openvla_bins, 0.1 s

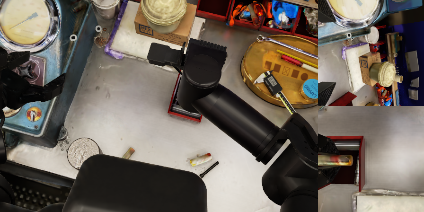R 94 -41 1121, -1 30 95, 28 -91 29, 21. L -263 -102 960, 46 -46 76, 84 50 -20, 103. Camera 1156, 0 -30 -95

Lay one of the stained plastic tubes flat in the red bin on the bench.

129 129 134 129 128 128 23 128 128 128 128 128 128 255
